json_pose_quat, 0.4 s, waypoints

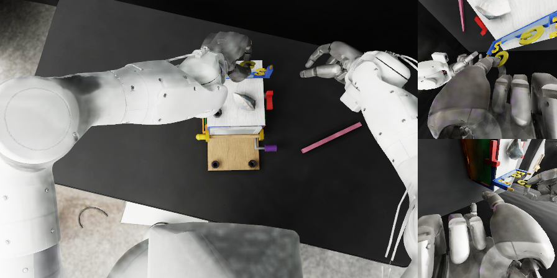R 603 -123 172, -20 57 -80, -84 33 44, 28, tips -46 -77 197, -43 -112 197, -24 -78 96, -5 -82 91, 16 -87 80. L 561 27 231, 13 -40 -91, 94 33 -1, 1, tips -38 89 189, -40 97 189, -25 77 99, -5 79 94, 14 83 85. Camera 245 48 1012, 15 4 -99, 24 -97 0
{"right": {"position": [0.603, -0.123, 0.172], "rotation": [0.064, -0.491, 0.812, 0.310], "gripper": 0.028, "thumb": [-0.046, -0.077, 0.197], "index": [-0.043, -0.112, 0.197], "middle": [-0.024, -0.078, 0.096], "ring": [-0.005, -0.082, 0.091], "little": [0.016, -0.087, 0.080]}, "left": {"position": [0.561, 0.027, 0.231], "rotation": [0.171, 0.563, 0.798, -0.128], "gripper": 0.001, "thumb": [-0.038, 0.089, 0.189], "index": [-0.040, 0.097, 0.189], "middle": [-0.025, 0.077, 0.099], "ring": [-0.005, 0.079, 0.094], "little": [0.014, 0.083, 0.085]}}

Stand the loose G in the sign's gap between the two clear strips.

{"right": {"position": [0.607, -0.119, 0.171], "rotation": [0.062, -0.495, 0.814, 0.297], "gripper": 0.030, "thumb": [-0.045, -0.078, 0.197], "index": [-0.043, -0.111, 0.197]}, "left": {"position": [0.563, 0.027, 0.228], "rotation": [0.170, 0.564, 0.798, -0.128], "gripper": 0.000, "thumb": [-0.038, 0.089, 0.190]}}
